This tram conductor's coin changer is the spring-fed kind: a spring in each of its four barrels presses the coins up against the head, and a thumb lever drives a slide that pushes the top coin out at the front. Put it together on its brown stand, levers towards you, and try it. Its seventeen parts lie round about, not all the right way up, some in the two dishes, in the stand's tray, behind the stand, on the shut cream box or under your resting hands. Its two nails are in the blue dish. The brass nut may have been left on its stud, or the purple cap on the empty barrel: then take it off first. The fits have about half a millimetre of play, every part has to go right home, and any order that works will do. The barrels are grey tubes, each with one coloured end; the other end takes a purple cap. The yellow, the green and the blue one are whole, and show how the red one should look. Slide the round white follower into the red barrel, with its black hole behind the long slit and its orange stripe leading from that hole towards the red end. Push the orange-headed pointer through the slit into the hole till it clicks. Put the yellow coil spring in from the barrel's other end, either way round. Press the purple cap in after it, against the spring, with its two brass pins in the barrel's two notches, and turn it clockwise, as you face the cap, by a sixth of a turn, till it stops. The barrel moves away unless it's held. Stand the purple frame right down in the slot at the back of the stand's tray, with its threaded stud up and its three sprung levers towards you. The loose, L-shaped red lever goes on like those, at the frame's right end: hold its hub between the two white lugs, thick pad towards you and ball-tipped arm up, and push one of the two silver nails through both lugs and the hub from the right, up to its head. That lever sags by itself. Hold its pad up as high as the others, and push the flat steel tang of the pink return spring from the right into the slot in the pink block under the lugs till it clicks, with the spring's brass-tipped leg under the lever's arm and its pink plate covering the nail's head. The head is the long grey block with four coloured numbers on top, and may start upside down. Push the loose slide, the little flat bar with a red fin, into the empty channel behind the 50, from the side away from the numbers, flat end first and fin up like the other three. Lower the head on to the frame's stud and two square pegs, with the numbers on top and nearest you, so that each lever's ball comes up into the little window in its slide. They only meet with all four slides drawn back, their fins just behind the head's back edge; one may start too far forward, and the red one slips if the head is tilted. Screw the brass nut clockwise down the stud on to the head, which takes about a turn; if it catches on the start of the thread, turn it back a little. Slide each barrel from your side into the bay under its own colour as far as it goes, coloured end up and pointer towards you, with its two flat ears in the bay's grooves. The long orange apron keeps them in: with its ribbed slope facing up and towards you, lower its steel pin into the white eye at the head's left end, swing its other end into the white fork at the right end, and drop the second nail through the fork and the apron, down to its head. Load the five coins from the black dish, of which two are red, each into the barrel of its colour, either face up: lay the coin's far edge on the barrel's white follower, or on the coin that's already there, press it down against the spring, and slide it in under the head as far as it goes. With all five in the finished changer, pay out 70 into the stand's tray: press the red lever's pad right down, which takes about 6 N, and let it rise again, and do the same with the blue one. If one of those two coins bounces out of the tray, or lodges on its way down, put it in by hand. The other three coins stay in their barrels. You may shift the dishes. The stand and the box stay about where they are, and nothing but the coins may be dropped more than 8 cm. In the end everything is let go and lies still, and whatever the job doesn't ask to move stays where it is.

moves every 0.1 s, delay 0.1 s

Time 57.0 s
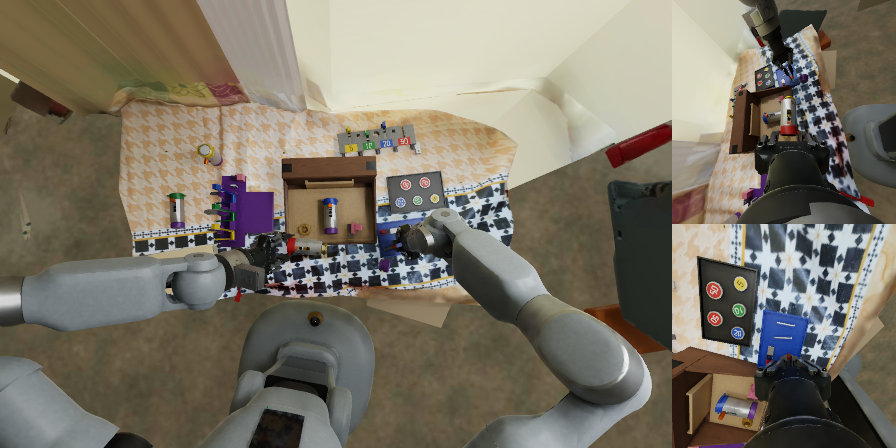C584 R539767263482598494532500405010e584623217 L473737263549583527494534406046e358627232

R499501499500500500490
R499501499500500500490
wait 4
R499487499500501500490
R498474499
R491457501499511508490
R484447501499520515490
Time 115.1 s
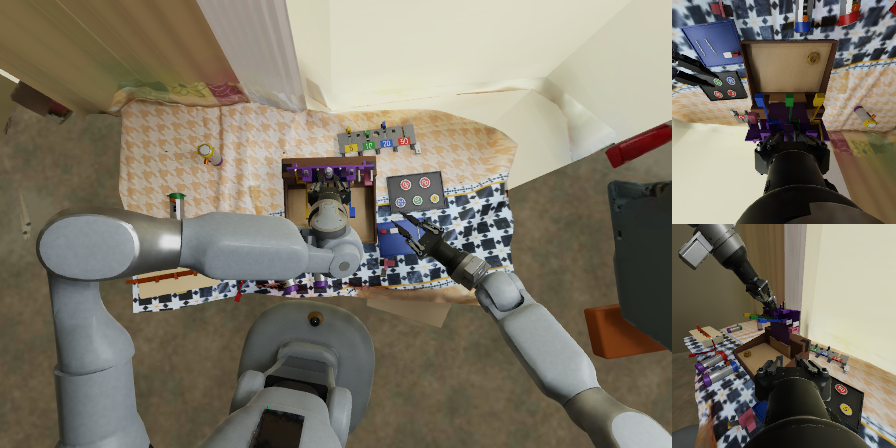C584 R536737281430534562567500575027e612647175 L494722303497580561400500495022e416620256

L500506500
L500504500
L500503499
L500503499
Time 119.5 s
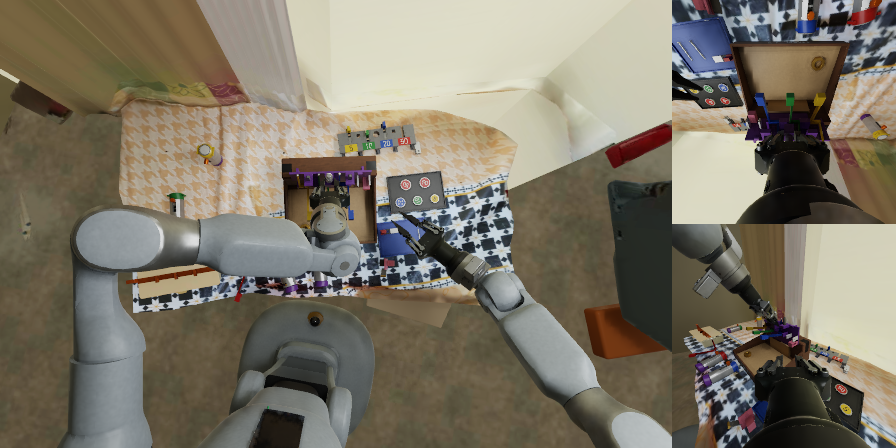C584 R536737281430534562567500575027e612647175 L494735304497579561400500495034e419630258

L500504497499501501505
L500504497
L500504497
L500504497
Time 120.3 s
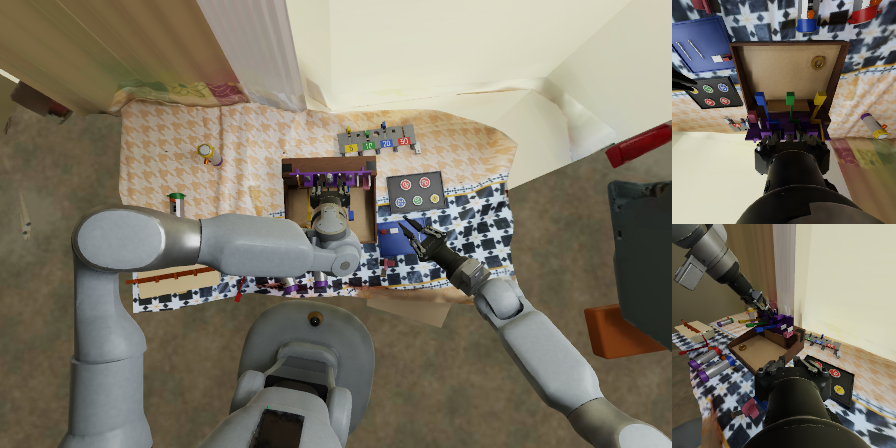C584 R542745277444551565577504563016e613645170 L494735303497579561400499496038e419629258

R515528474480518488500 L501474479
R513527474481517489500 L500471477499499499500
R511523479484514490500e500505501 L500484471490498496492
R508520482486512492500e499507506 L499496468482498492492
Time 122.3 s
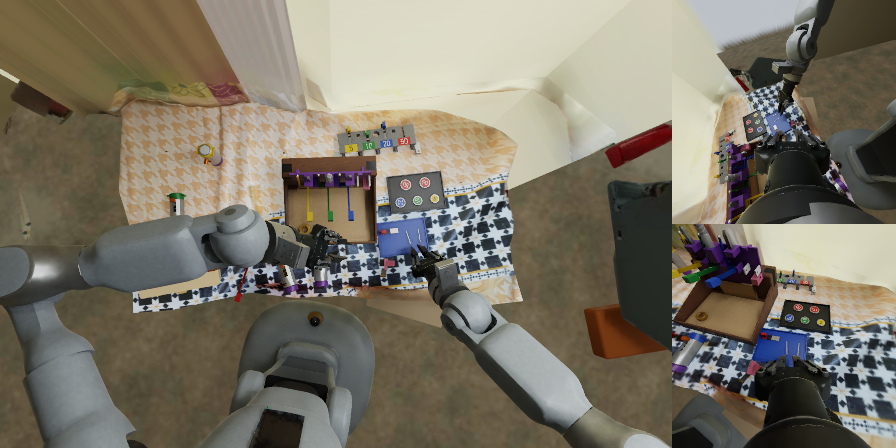C584 R553762263484584552595500530016e613645170 L506714258567574498482514403031e368652241

L477501516490472500500
L471502514490472502500e484462489
L464504511490472504500e484467487
L460508507490473506500
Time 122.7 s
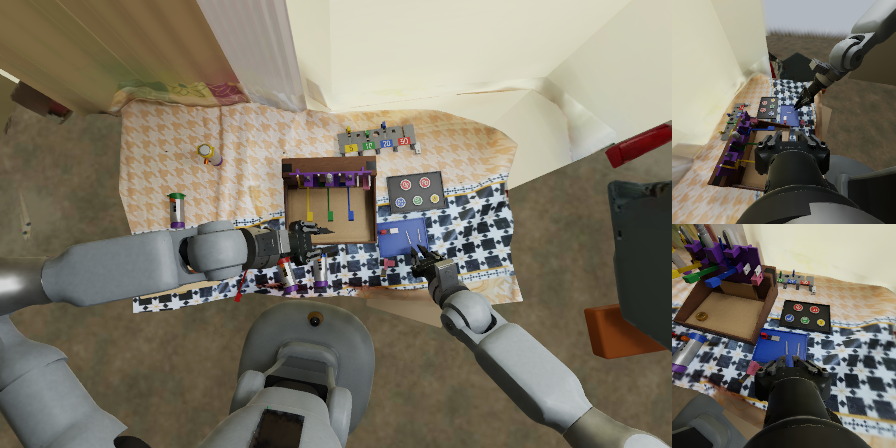C584 R553762263484584552595500530016e613645170 L495714265563576516527498404031e360641235

L455518497490474507500
L452526488489475508500
L452534478489478509500e486496485
L454537474490480509500e489496488
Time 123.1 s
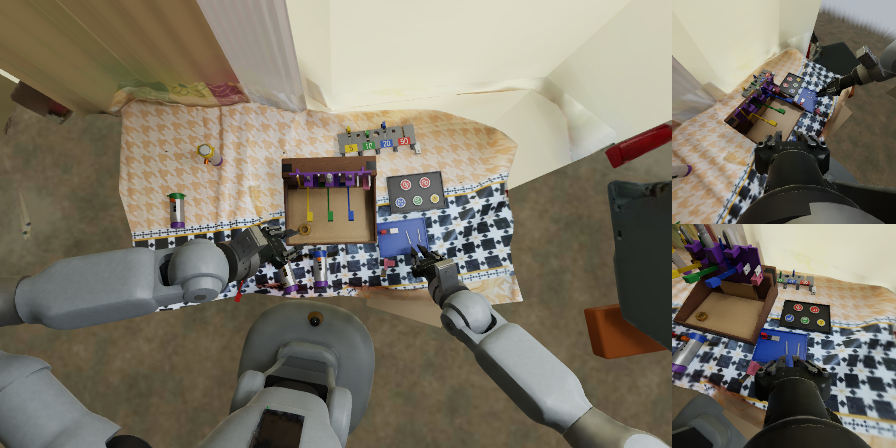C584 R553762263484584552595500530016e613645170 L475724263545585525562490422031e353639229

L454538470491482509500
L456538468491484509500
L458539463490485509500
L459538463490486509500
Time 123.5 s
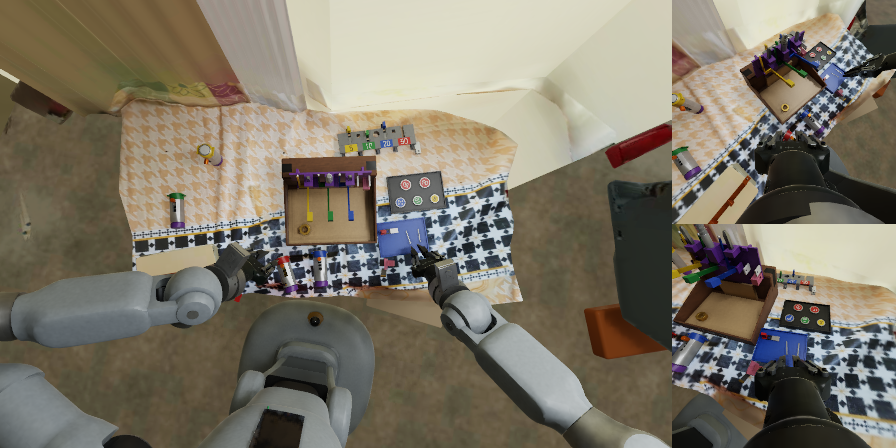C584 R553762263484584552595500530016e613645170 L455740251527593524581491442031e350640224

L460537461490488509500
L461536461491488509500
L466532463491489508500
L470529466492491507500
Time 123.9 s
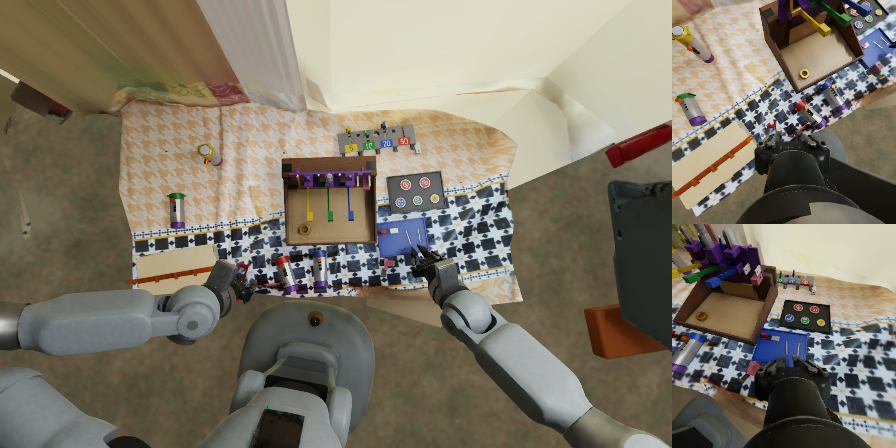C584 R553762263484584552595500530016e613645170 L439755236511598514591496459031e348643222

L476523475494493505500
L480519479495494505500
L485514487497495504500
L490511488497497502500e498507496
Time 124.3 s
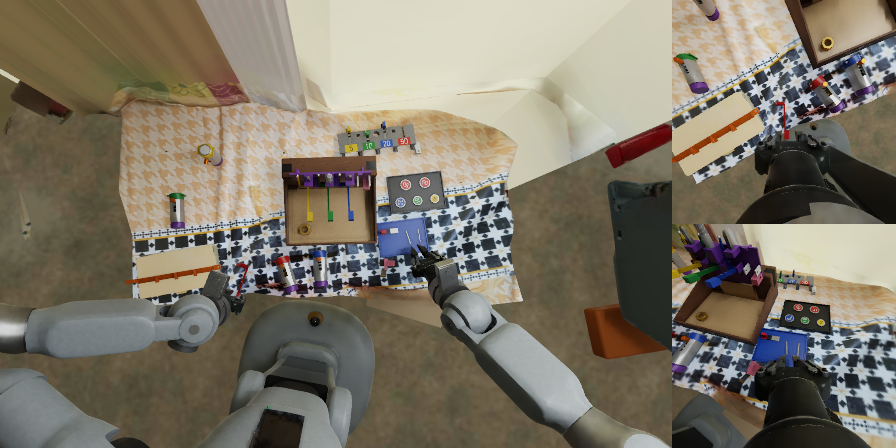C584 R553762263484584552595500530016e613645170 L431763228503600509595500467031e347646221

L495506494e497505496
L499501499
hold
hold
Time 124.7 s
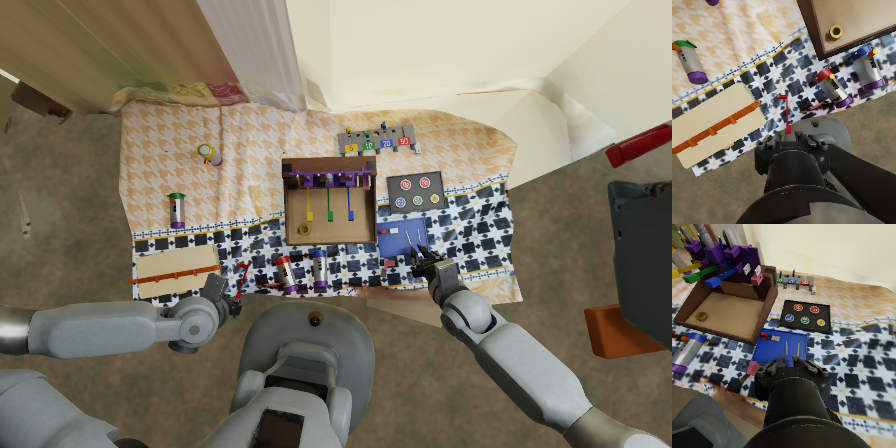C584 R553762263484584552595500530016e613645170 L429764226502600507595500468031e347647220

hold
L501506500
L501511500
L500513499
L500511498
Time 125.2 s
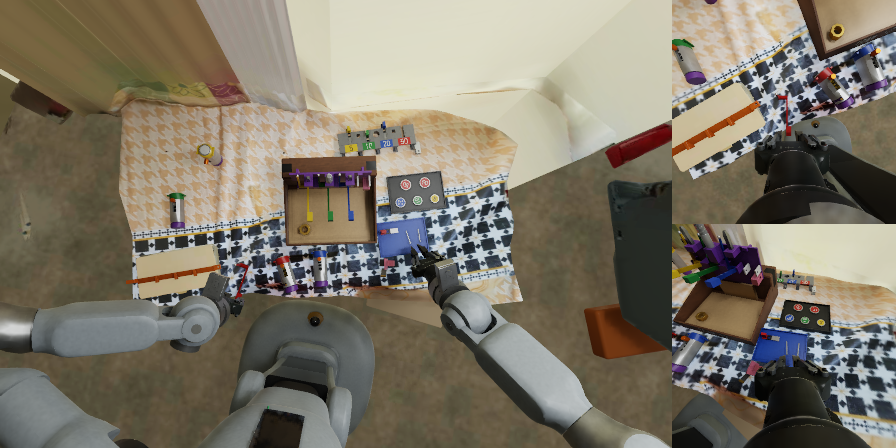C584 R553762263484584552595500530016e613645170 L430767226502600508595500469031e348648221

L500508498
L500506499
L500507499
L501507499
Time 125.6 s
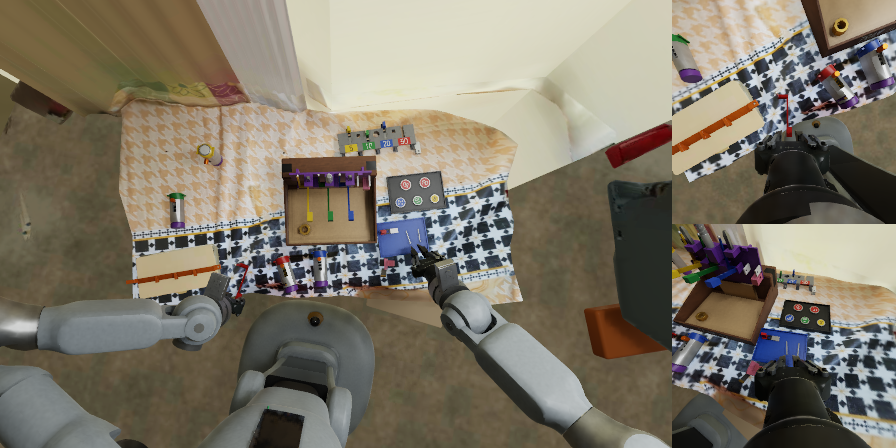C584 R553762263484584552595500530016e613645170 L430769226502600507595500469031e349649222

L501505499
L501504499
L500505499
L500504499500500501470
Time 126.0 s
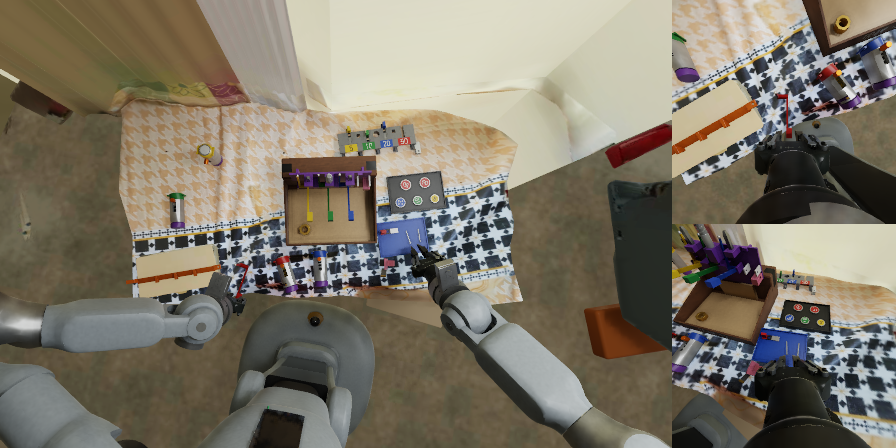C584 R553762263484584552595500530016e613645170 L430771226502600507595500469031e349650223

L500502499500500501470
L499502499500500500482
L500501498499500500488
L499501498499500500488
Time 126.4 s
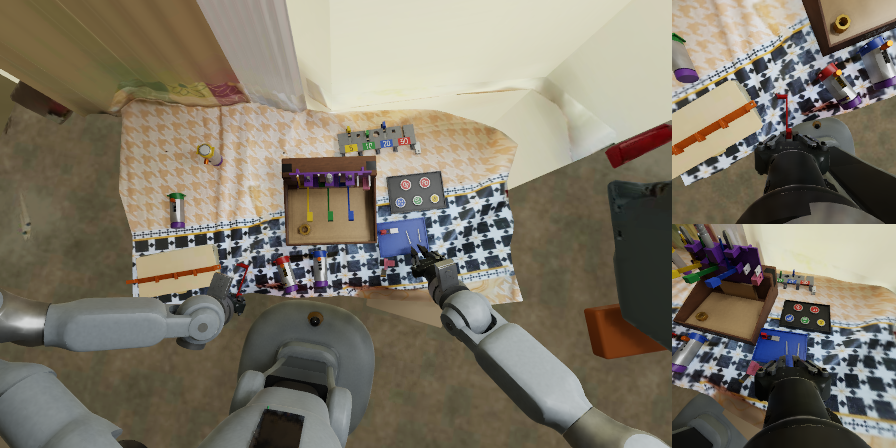C584 R553762263484584552595500530016e613645170 L430771227502600508595501469013e350650224

L499501498499500500488
L500501498
L500501498
L499502499
L499502499
L500501498
L500501498
L499501499
L499501499
L500501498
L500501498
L500501499
L499501498
L499501499
R498504504 L500501499
R496508507 L500501498
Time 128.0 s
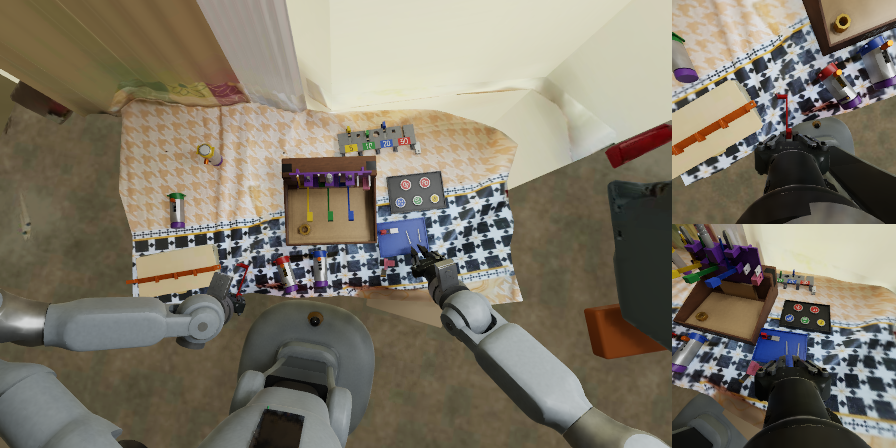C584 R552762264483584552595500531016e613645171 L430771227502600507595501468013e350650224

R497509508499500501500 L499501498
R499508506 L499501499
R501505505 L500501499
R500505503 L500501498
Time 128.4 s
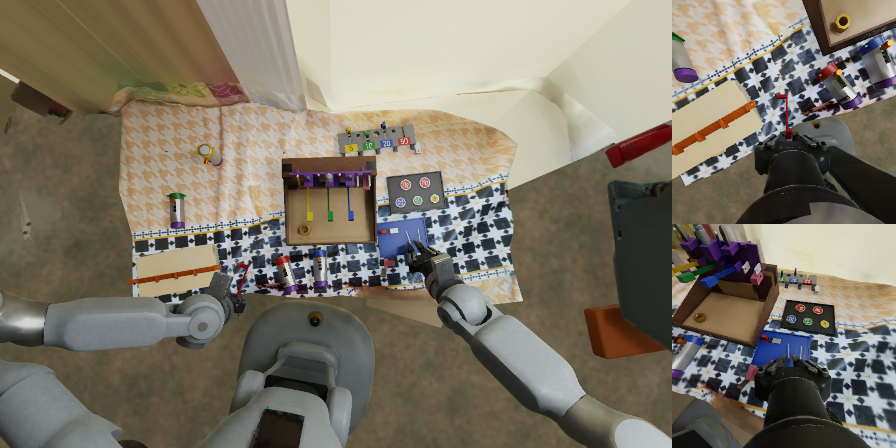C584 R551765266482584551595501531016e612646175 L430771227502600507595501468013e350650224

R500505503 L500501498
R500506503 L499501499
R501504502 L499501499
R501504502 L500501498
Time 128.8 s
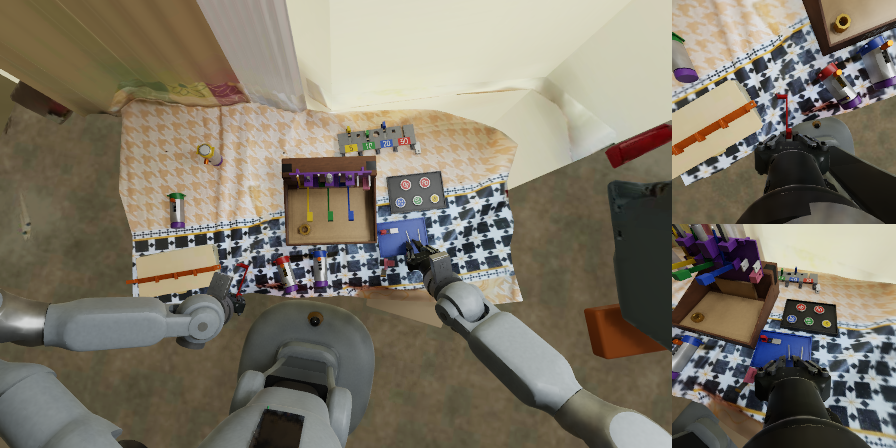C584 R550767267483584551595501531016e611647177 L430771227502600507595501468013e350650224

R500504503 L500502498
R500503501500500500484 L500501499
R501502499500500500484 L499501499
R502502499499501500491 L499501499
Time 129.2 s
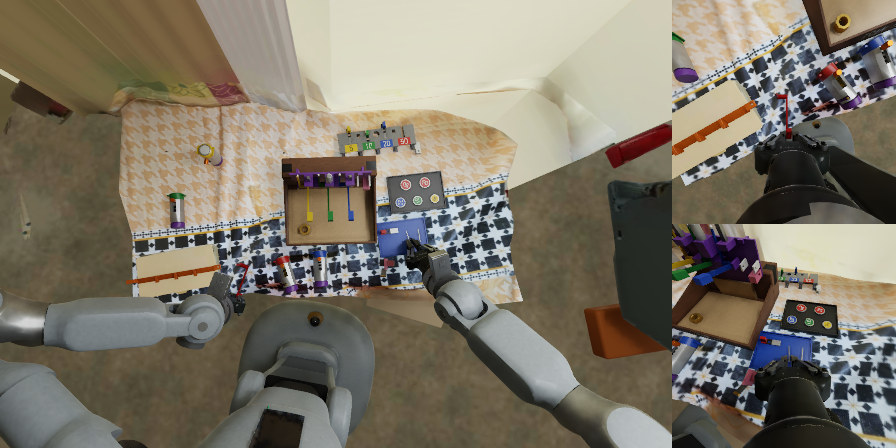C584 R550767268482584552595501531002e611647178 L430771227502600507595501468013e350650224

R502501499 L500501498
R502501499 L500501498
R502501499 L500501499
R502501499 L499501499
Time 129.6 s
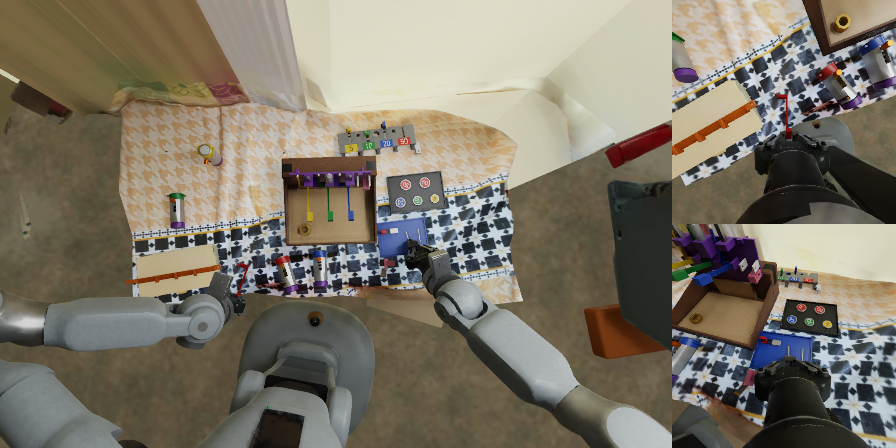C584 R550768268483584551595501530002e611647177 L430771227502600507595501468013e349649223

R502501499 L499501499
R502501499 L500501498
L500501498
L500501499
L499501499
L499501499
L500501498
L500501498
L500501499
L499501499
L499501499
L500501498
R500490500500499500498 L500489498
R499478501 L500476499
R491471513501489501498 L509459505501499499490
R484471524502479502498 L516449508
R487474534502474501498 L528446514503499499490
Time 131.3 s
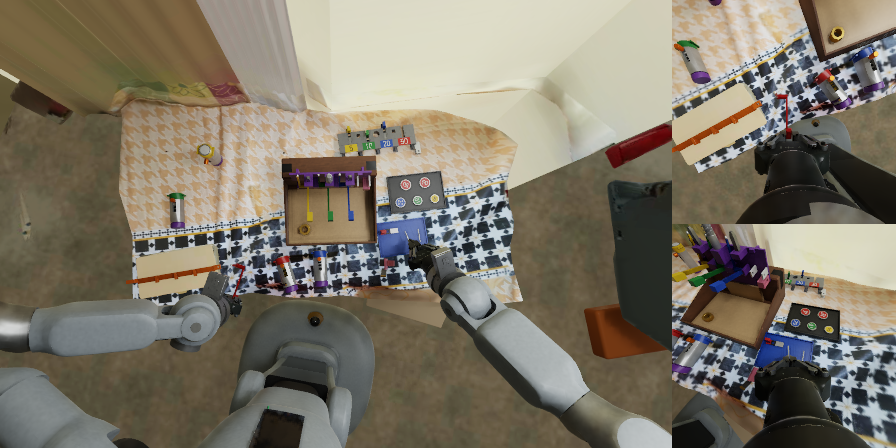C584 R547759270474584547589503545002e611643178 L432757227501600506595501470013e349646223

R486479535502471501498 L536447519503497499490e518493524
R487480537502470500498e486494537 L542448522503497498490e526492530
R488481537501470500498e482497542 L542450525504497498490
R485479540501470501498 L545458529504496499490
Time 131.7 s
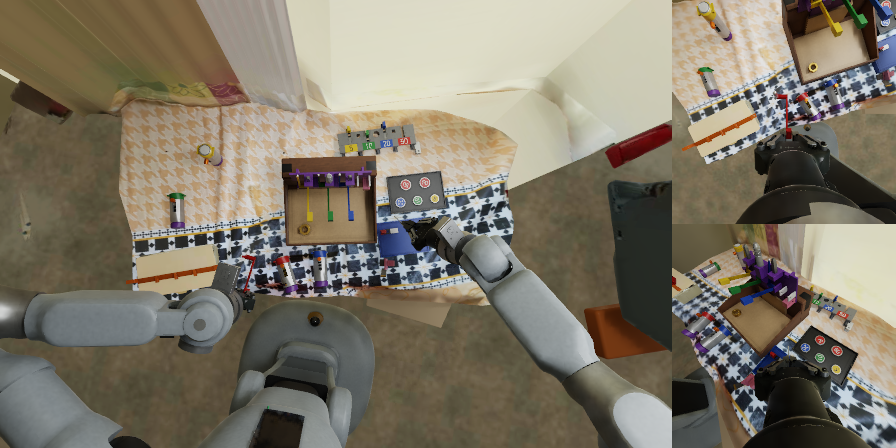C584 R541752282454584530560504580002e605640192 L446736234501600509597501475013e358643233

R485479540502470501498 L549464531504495499490
R486480539502471501498 L554478533504494499490
R488482537501472500498 L560492529502493498490
R489485532501477500498e460515543 L559497533502493500490
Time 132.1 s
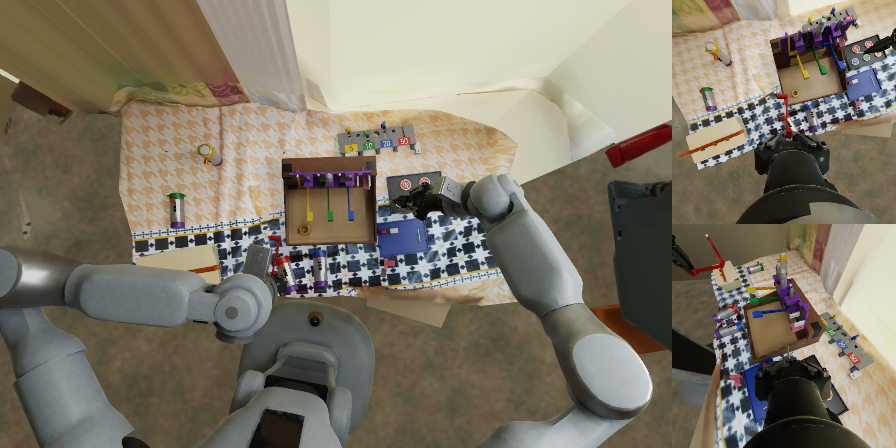C584 R534745294444582506519505598002e591641211 L468726247502599515598501483013e377645247

R490487529502481500498e461518536 L558499535502493500490
R492492520501487501498 L557500534502492500490
R494494515501491501498 L557500534503492500490
R497496508501496501498 L557500535503492500490
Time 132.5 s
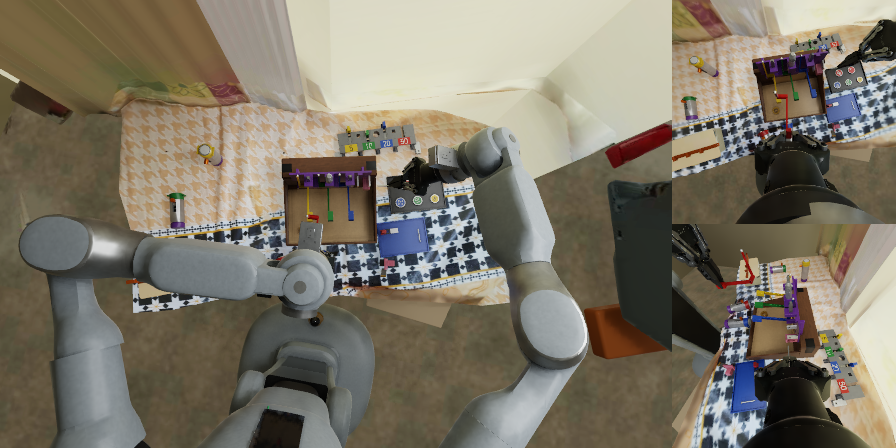C584 R531741302443582494497505600002e579645223 L492726260501598519600500492013e401645256

R498498504 L556500536503492500490
R497499501 L552505534503493500490
R496499500 L549510531503493499490
R496499500 L534526523502495499490
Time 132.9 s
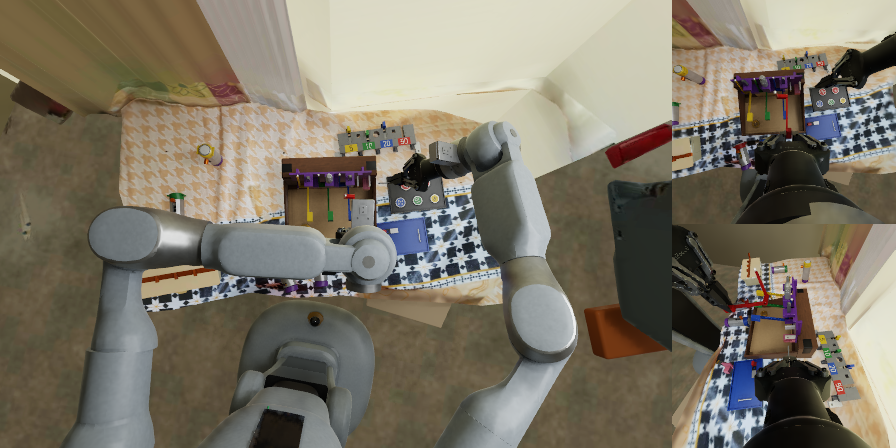C584 R532741303443582495497504600002e577646225 L514727273500597523600500501013e422647258

R496498500 L521539515501496500490e523532494
R496498500e496495503 L509540508e514535494
R496499500e496495503 L507534501
R498500500 L505522502
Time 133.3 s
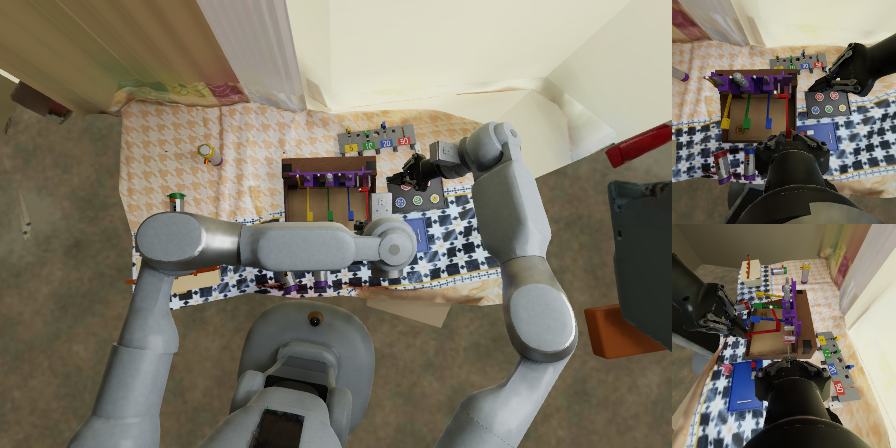C584 R532741303443582495497504600002e576645225 L520741277499597524600500504013e431655257

R496499500 L503517500
R496498500 L502509500
R497498500 L501503500
R497498500
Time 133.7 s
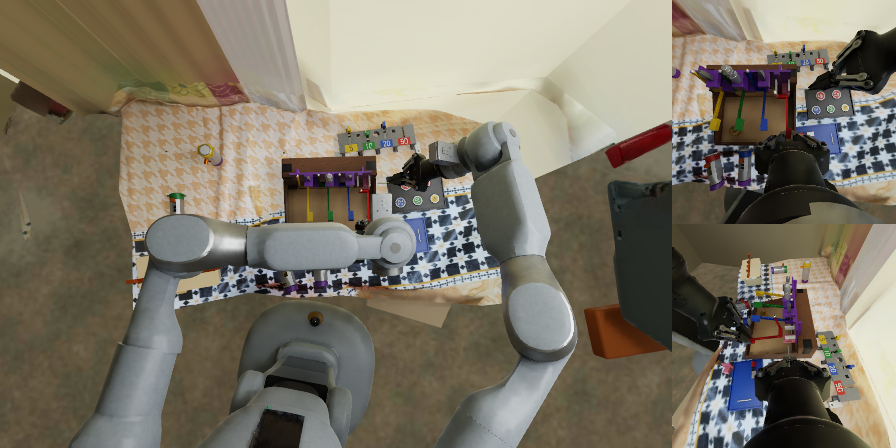C584 R531741303443582495497504600002e576645225 L521746277499597524600500505013e432658256

R497499500
R497499500
R497499500
R497499500
R497498500
R497498500
R496499500
R496499500
R497499500
R497499500
R496499499
R496499499
R496499499
R497499500
R497499500
R497499500
R497499499
R496499499
R497499499 L500501502501500500490
R497499500 L500501504
R497499500 L500501503
R498499500
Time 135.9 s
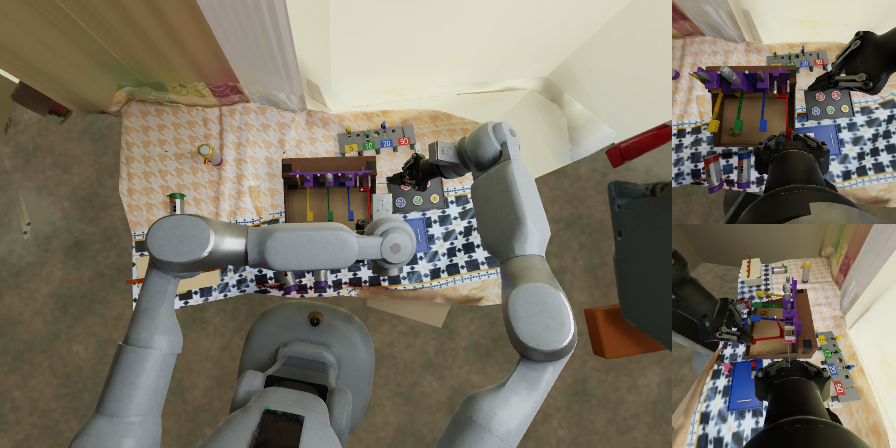C584 R531741303443582495497504600002e576645225 L521746278499597525600500504014e432658256

R498499500
R498499500
R497499500
R497499500
R498499500
R498499500
R498499500
R498499500
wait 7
L499500499
L499499499501500499490
hold
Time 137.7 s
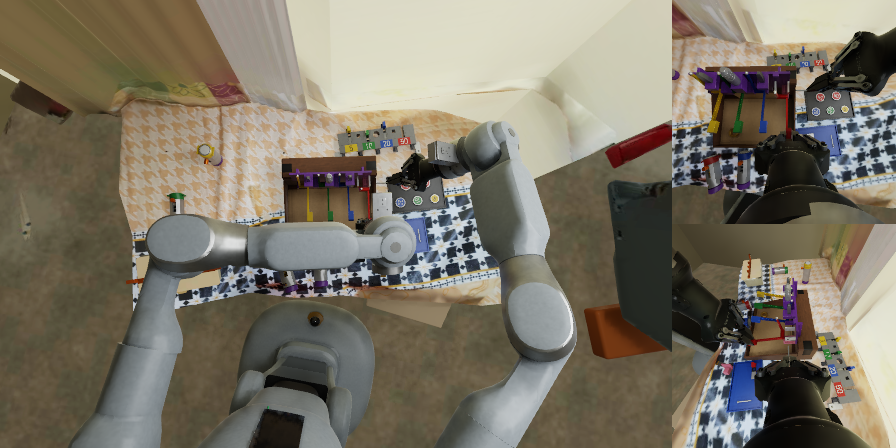C584 R531741303443582495496504600002e576645225 L521746278500597525600499504014e432658256

hold
hold
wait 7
R497499499500499501498 L500500501
R494498499500499503498 L500500502
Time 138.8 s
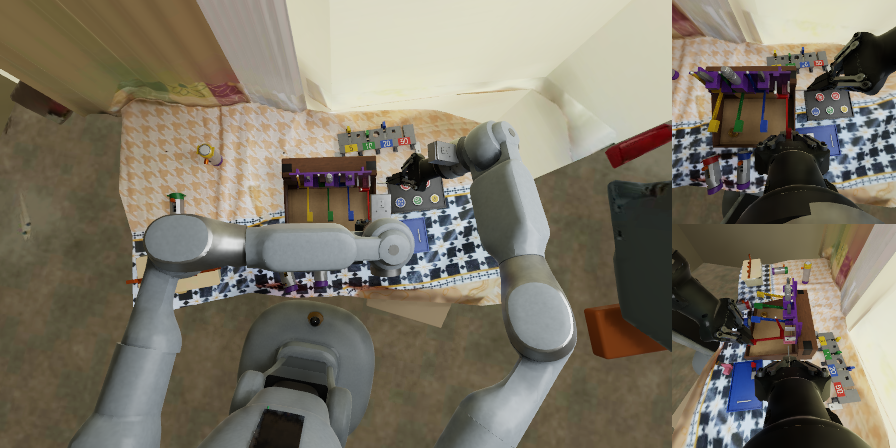C584 R530741303443582495496504600002e576645225 L521746278500597526600499504014e431658256

R492498498500499504498 L500500503
R494500498500499503498 L499500504
R496500498 L499500503
R499501499 L500500505
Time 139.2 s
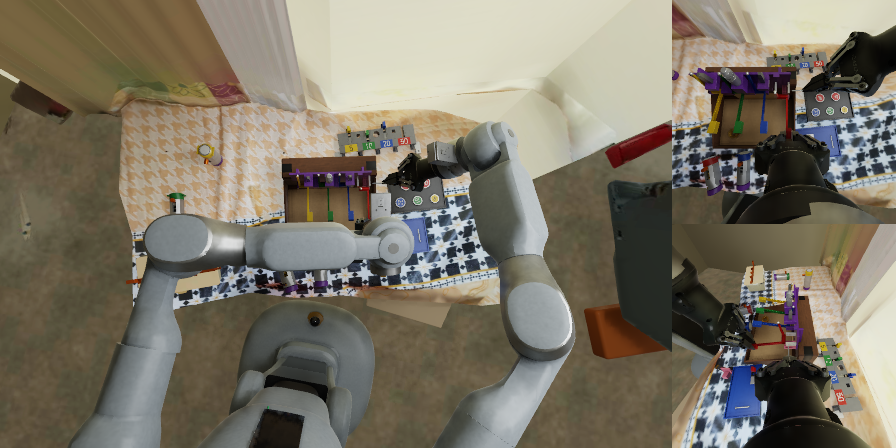C584 R528740303439579494494503600002e576646225 L521746279500597526600499504014e431658256

L500499506
L500499505
L500499505
L500499506
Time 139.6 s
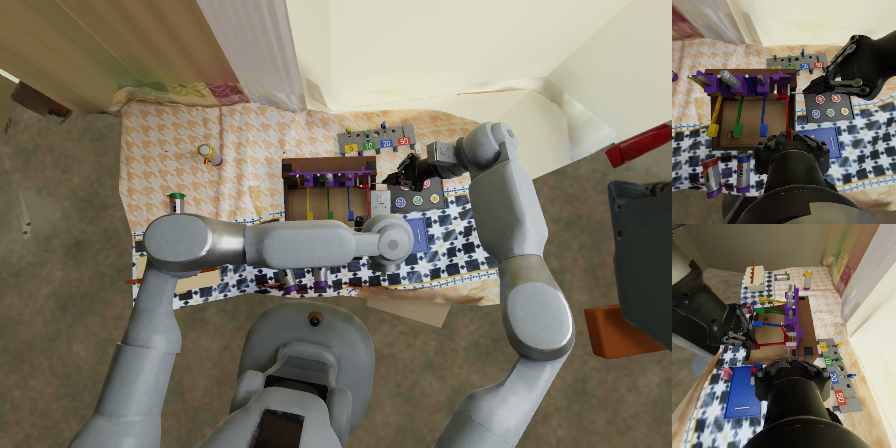C584 R528740303439579494494503600002e576645225 L521746281500597526600499504014e431658256

Re496496503 L500499505e501505499
Re496496503 L500498503e501505499
R503501500
hold
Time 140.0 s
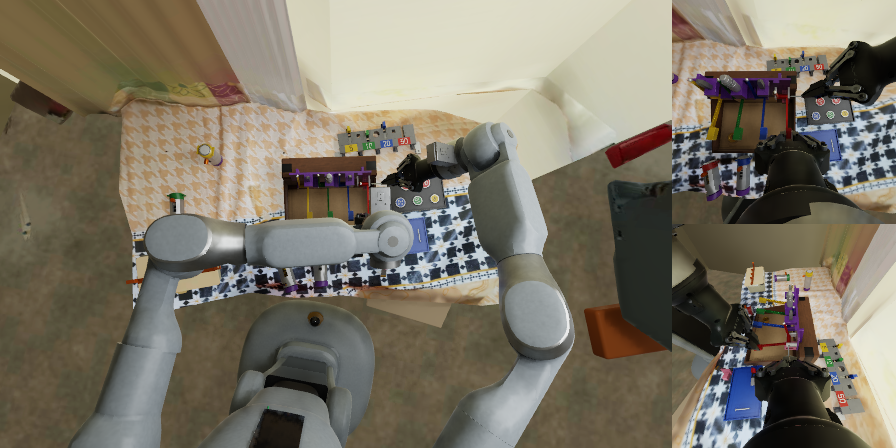C584 R527740302439579494495503600002e575645226 L521746282500597526600499504014e431659256

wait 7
R501501500
hold
hold
hold
hold
R500501499500500499498
R500501499
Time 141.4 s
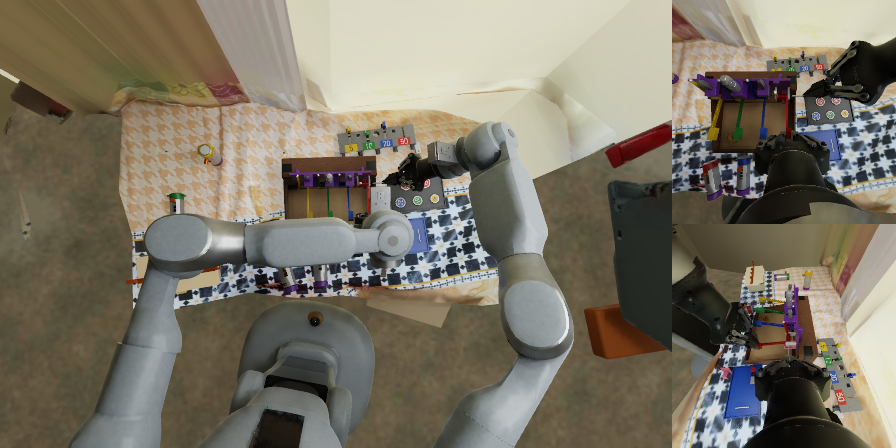C584 R528740303440580494495503600002e575645226 L520746282500597526600499504014e431659256

hold
hold
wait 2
R498500500
R496500500
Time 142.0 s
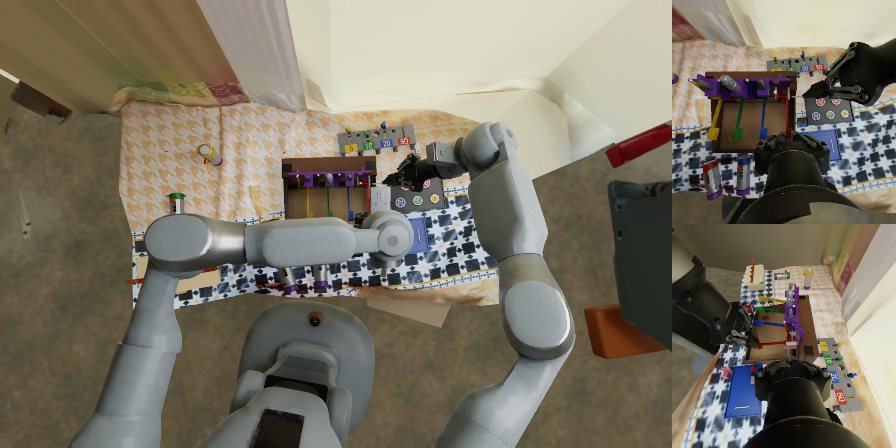C584 R528740302440580494495503600002e575644226 L520746282500597526600499504014e431659256

R494499500
R493499500501500500498
R494500499
R494500498
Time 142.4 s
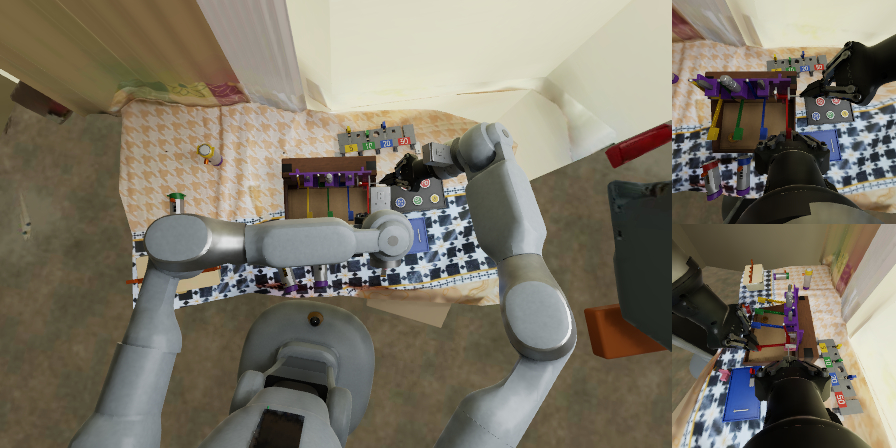C584 R526740302440580495495502600002e575643226 L520746282500597526600499504014e431659256

R493499499
R493499499
R495499499
R496499499
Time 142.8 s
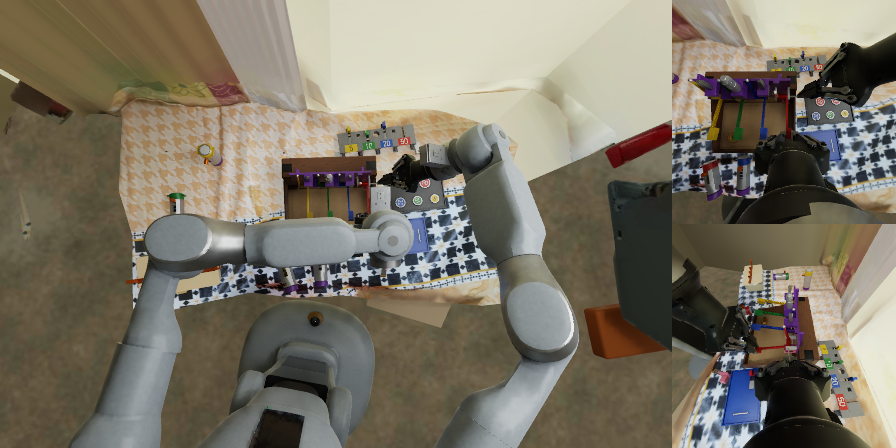C584 R524740302440580496495502600002e575643226 L520746282500597526600499504014e431659256

R497499499
R497499499
R497499499
R497499500
R498499500
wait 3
R499500499500500500514
R499500499500500500511
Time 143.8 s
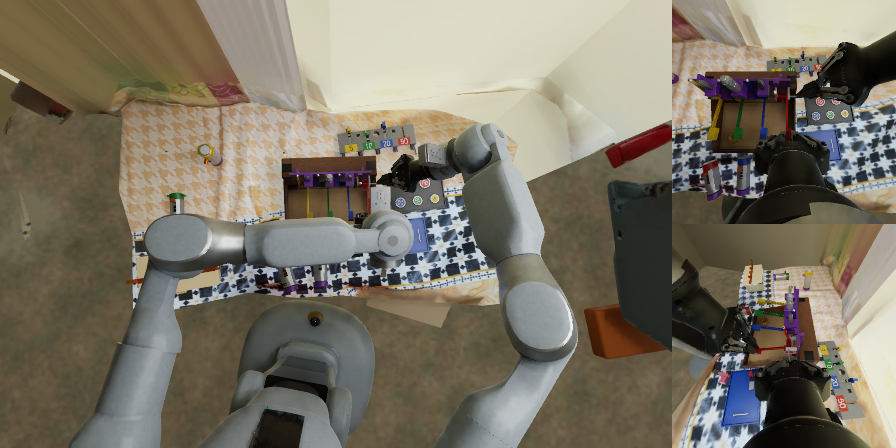C584 R524740302440580495495502600004e575643226 L520746282500597526600499504014e431659256

R500500500500500500508
R502500501
R502500502
R501500502
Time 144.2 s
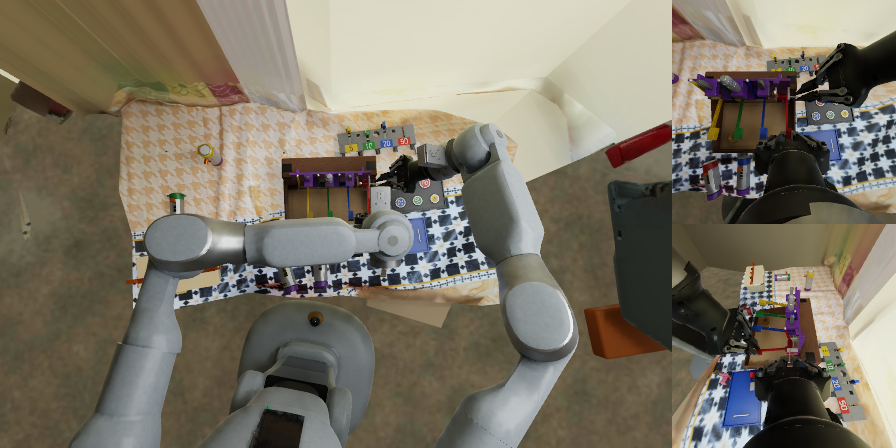C584 R523740302440580494494503600012e575643226 L520746282500597526600499504014e431659256

R501500502
R506502502
R512503502
R515504503
R515504503
R510502503501501499488
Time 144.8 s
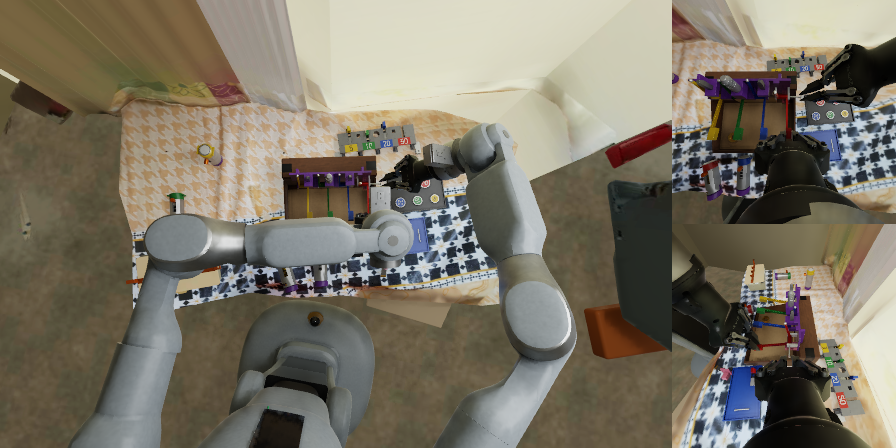C584 R528741302440580494494503600012e575644226 L520746282500597526600499504014e431659256

R504501502501501499488
R501501501500501500494
R502501501
R502501501
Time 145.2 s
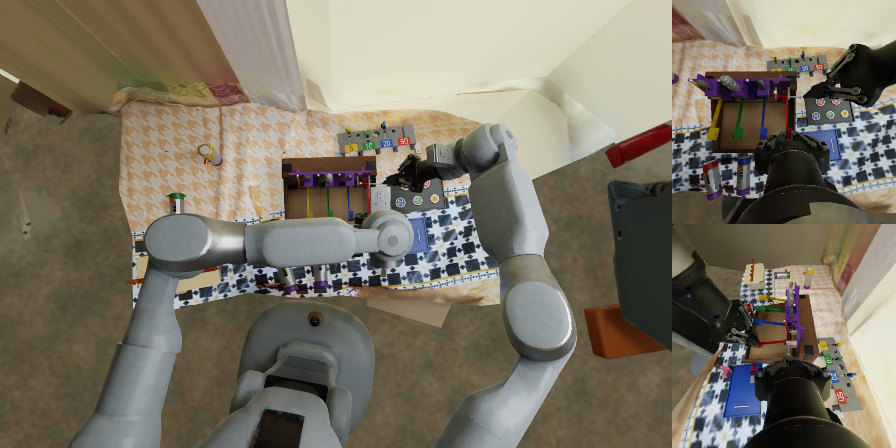C584 R528741302440580495494502600000e575644226 L520746282500597526600499504014e431659256

R501501501
R496501501
R491501501
R489500501
